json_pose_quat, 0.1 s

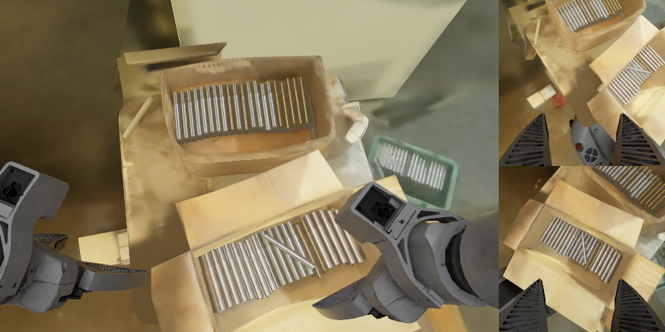R 405 -171 936, 6 16 -99, 70 -71 -7, 119. L 450 160 935, 11 -24 -96, -46 -87 17, 119. Base. Camera 375 -14 1508, 31 -6 -95, -10 -99 3
{"right": {"position": [0.405, -0.171, 0.936], "rotation": [0.061, -0.922, -0.377, -0.058], "gripper": 0.119}, "left": {"position": [0.450, 0.160, 0.935], "rotation": [0.107, 0.964, -0.231, 0.080], "gripper": 0.119}, "base": [0.000, 0.000, 0.000]}

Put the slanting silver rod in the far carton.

{"right": {"position": [0.407, -0.169, 0.935], "rotation": [0.060, -0.921, -0.380, -0.058], "gripper": 0.079}}
